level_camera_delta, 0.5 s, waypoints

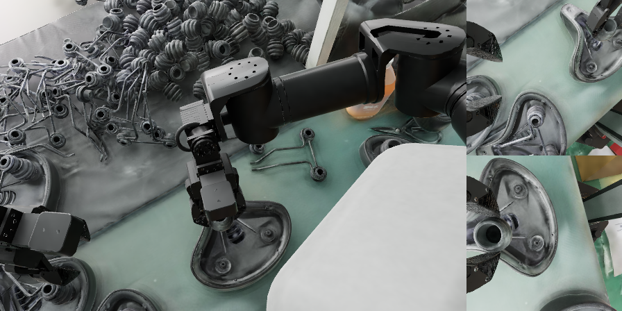R -25 734 186, 11 93 -34, -96 1 -27, 50. L -267 644 100, 25 97 -4, -14 0 -99, 50. Camera 873, 0 91 41, 100 0 0

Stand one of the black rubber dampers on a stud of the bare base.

R499511452500500500458 L500499500500500500500
